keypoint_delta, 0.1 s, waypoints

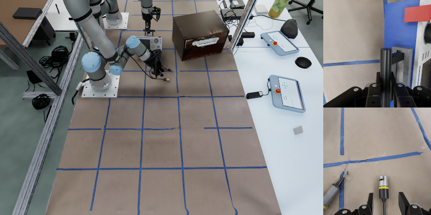R 0 927 802, 57 82 -9, -14 -1 -99, 39. L -102 840 1142, 0 100 7, -8 7 -99, 15. Camera 1006, 0 87 49, 100 0 0

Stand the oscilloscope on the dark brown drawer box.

R501500500500501505498501496 L495486447507496559504490529
